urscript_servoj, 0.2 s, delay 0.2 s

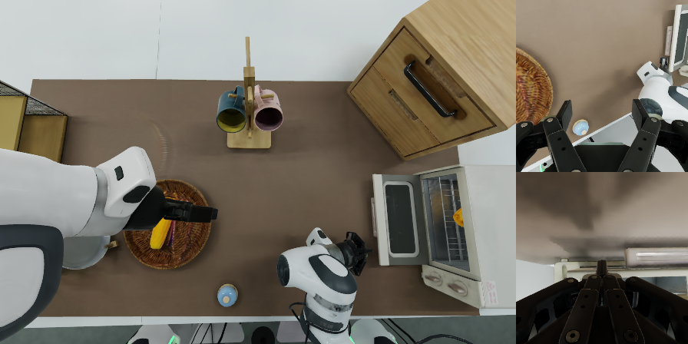R joints 20 8 17 -142 -46 98 -23, 347 -344 45, 3 -87 -49, 100 2 2, 0. L joints -39 -7 19 -112 -28 106 -1, 478 131 297, -9 -49 -87, -14 -86 50, 75. Camera 486 14 758, 16 -1 -99, -1 -100 1
servoj([0.3453, 0.1418, 0.2983, -2.4800, -0.8031, 1.7114, -0.3942]) # right
rq_move(255) # right
servoj([-0.6771, -0.1306, 0.3268, -1.9462, -0.4858, 1.8438, -0.0171]) # left
rq_move(37) # left

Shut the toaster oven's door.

servoj([0.3295, 0.1906, 0.2838, -2.4891, -0.7919, 1.7443, -0.3672]) # right
rq_move(254) # right
rq_move(36) # left
